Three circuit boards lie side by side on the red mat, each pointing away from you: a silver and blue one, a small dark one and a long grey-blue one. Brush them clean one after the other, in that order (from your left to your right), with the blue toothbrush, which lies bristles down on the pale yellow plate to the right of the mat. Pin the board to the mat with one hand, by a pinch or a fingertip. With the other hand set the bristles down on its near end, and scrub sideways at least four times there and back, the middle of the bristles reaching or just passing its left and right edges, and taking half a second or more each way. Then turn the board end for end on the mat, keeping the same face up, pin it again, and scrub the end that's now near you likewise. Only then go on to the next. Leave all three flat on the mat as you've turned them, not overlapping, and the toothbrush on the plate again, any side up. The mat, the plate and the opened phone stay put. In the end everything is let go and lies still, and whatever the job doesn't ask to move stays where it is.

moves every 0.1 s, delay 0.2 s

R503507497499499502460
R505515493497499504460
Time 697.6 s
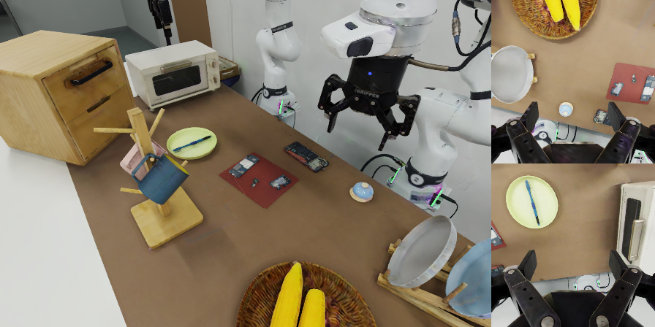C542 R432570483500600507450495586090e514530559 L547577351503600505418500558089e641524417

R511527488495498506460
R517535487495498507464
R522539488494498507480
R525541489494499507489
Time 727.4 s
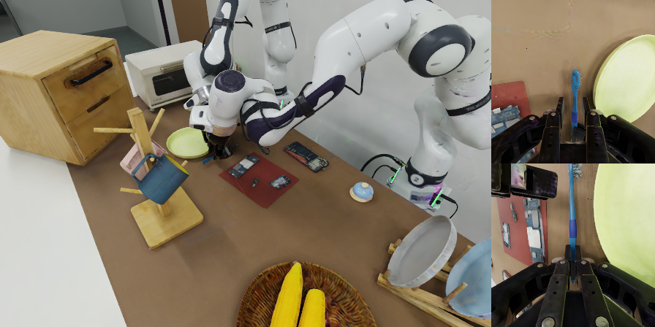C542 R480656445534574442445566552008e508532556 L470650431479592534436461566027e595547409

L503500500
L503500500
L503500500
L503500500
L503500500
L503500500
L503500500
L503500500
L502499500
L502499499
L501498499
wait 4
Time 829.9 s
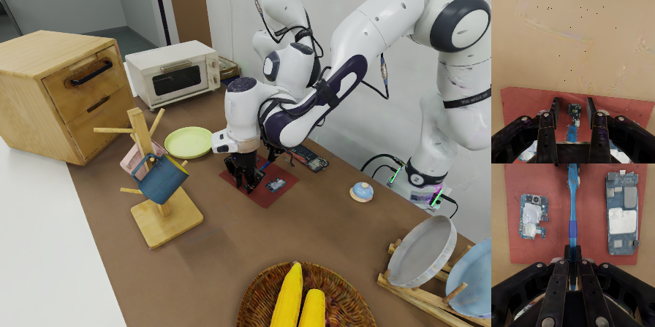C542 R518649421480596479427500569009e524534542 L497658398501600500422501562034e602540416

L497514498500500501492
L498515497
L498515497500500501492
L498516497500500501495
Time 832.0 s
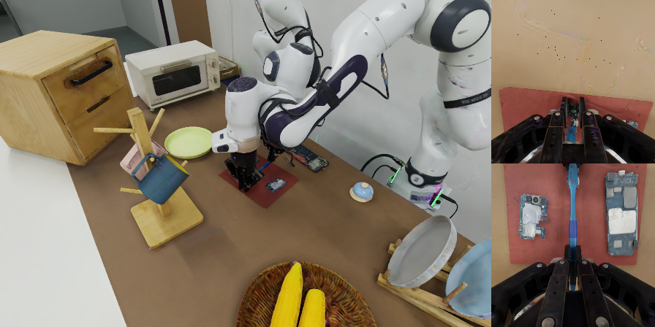C542 R518649421480596479427500569009e524534542 L497658398501600500421501562018e602540416

R501502500 L500502500
R501503500 L500505500
R501504500 L500505500
R501505500 L500505500
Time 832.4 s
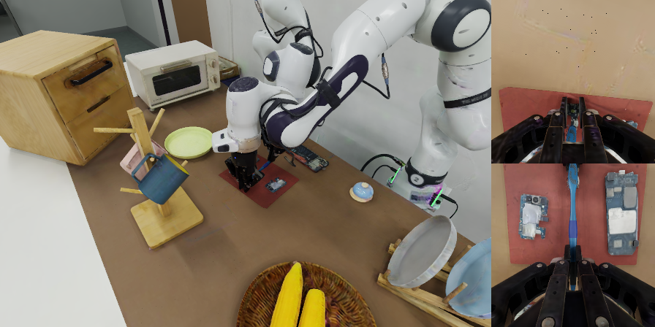C542 R518649421480596479428500569009e524534542 L497658398500600500421500562018e603539416

R501505500 L500505500
R501506500 L500505500
R501506499 L500505500
R501507499 L500505500
R501507499 L500505500
R501507499 L500505500
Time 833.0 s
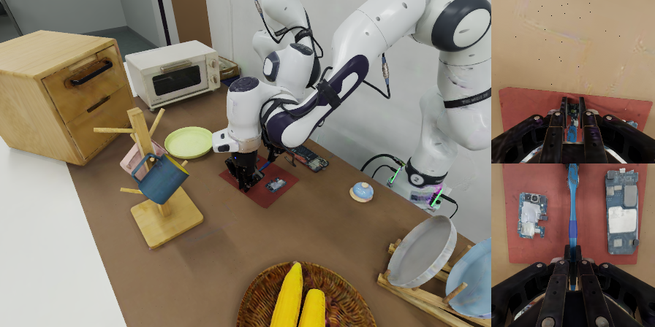C542 R518650422480596479427500569009e524534542 L497658398500600500421500562018e603539416

R500507498 L500505500
R500507498 L500505500
R500507498500500500492 L500505500
R499507498 L500505500
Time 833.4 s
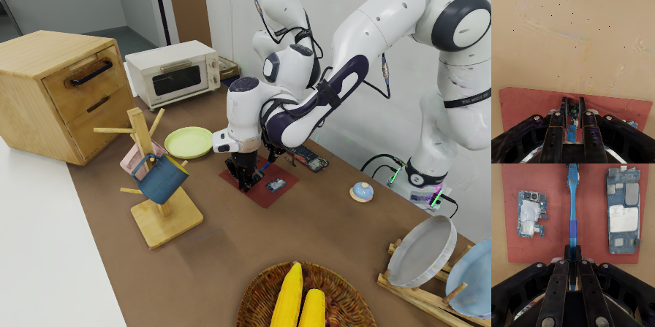C542 R518651422480596480427500569009e524534541 L497658398500600500421500562018e603539416

R499507498 L500505500
R499507498 L500505500
R499507497 L500505500
R499507497 L500505500
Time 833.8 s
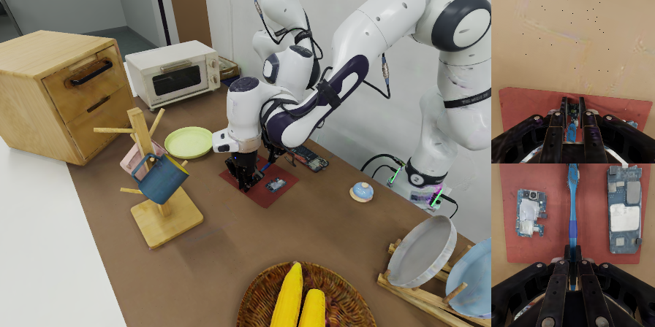C542 R518651422481596480427500569009e524534541 L497658398500600500421500562018e603539416

R500500500 L500500500
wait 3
R500500500501495501492 L500502500
R500500500502489502492 L500505500
R500500500503484503492 L500505500
R500500500504482504492 L500505500
R499501500503486503492 L500505500
R499501500502491502492 L500505500
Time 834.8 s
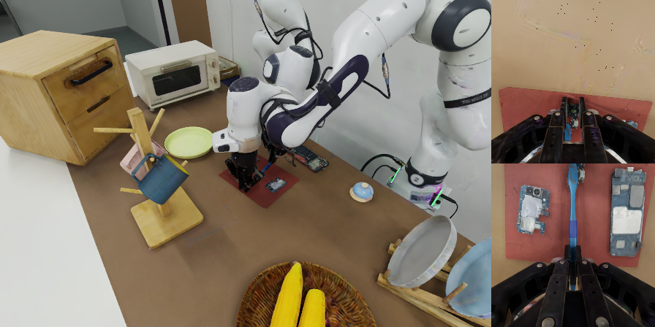C542 R519651422481596480421497561009e524534541 L497658398500600500421500562018e603539416

R499501500499506499492 L500505500
R499501500497519496492 L500505500
R499502500495529494492 L500505500
R499502500493535493492 L500505500
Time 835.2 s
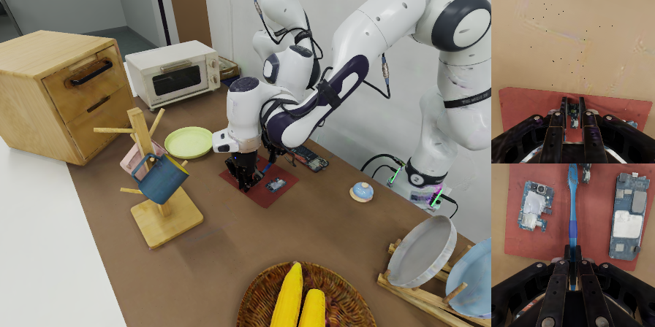C542 R519651422481596480420497560009e523534541 L497658398500600500421500562018e603539416

R499502500495526495492 L500505500
R501501500497515497492 L500505500
R501501501501495501492 L500505500
R501501501504480504492 L500505500
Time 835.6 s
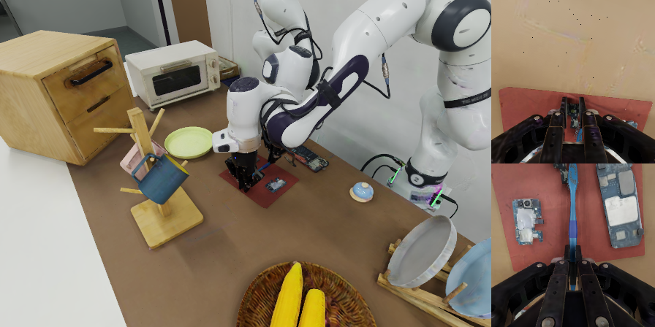C542 R518652422481596480442505581009e524534541 L497658398500600500421500562018e603539416

R501501501506469507492 L500505500
R501501501507464508492 L500505500
R500501500506473506492 L500505500
R498501500504483504492 L500505500
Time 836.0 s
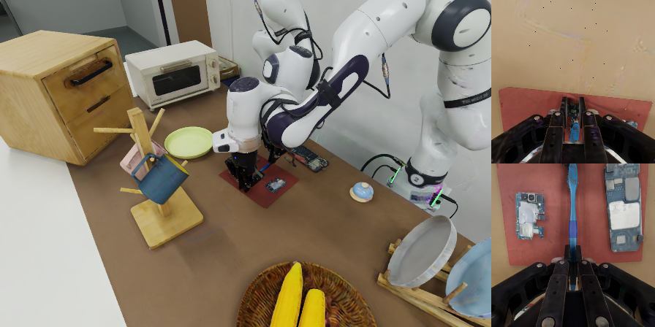C542 R519651422481596480428500569009e524534541 L497658398500600500421500562018e603539416

R498502500500502500492 L500505500
R498502500497517497492 L500505500
R498502500495529494492 L500505500
R499502500494534493492 L500505500
